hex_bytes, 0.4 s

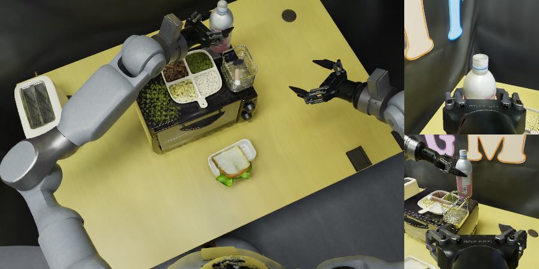R 266 909 471, -64 50 58, 67 0 74, 101. L 59 885 621, 66 40 63, 69 0 -72, 65. Camera 1249, 0 95 31, 100 0 0

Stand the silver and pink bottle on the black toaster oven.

80080080080080080000071B8418DC7FC7FC8027AA
